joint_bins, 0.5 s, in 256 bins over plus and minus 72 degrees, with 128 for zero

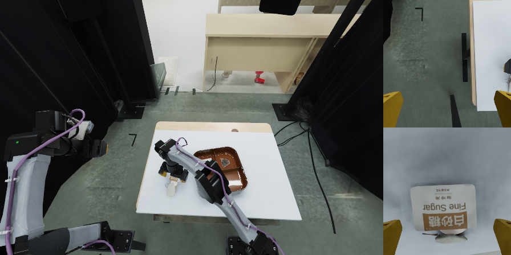R joints 48 145 128 -79 -8 64, 287 52 33, -18 2 -98, -27 -96 3, 92. L joints 13 77 99 -83 7 11, 278 352 326, 49 -2 -87, -1 -100 1, 93. Camera -46 -70 870, 63 4 -78, 4 -100 -2

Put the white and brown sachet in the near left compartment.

128 129 128 128 128 128 250 128 128 128 128 128 128 255
